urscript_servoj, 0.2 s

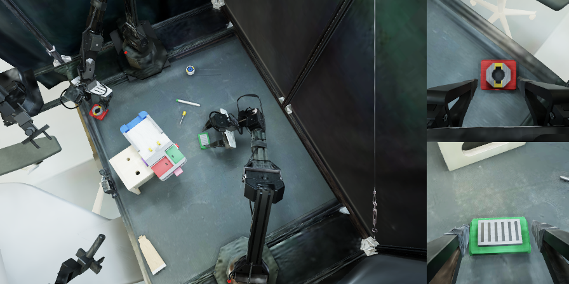R joints -32 46 -14 56 86 -126, 82 14 33, -84 20 -51, 23 97 0, 59. L joints -64 -12 59 20 19 -32, -247 322 34, -34 -29 -90, -63 78 -1, 58. Camera -40 -298 1037, 13 27 -95, 90 -44 0
servoj([-0.5551, 0.7964, -0.2406, 0.9722, 1.5076, -2.2064]) # right
rq_move(2) # right
servoj([-1.1219, -0.2118, 1.0220, 0.3561, 0.3323, -0.5536]) # left
rq_move(3) # left

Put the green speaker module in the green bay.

servoj([-0.5423, 0.8119, -0.2330, 0.9767, 1.4891, -2.2148]) # right
rq_move(1) # right
servoj([-1.1205, -0.1781, 1.0284, 0.3871, 0.2823, -0.5903]) # left
rq_move(0) # left
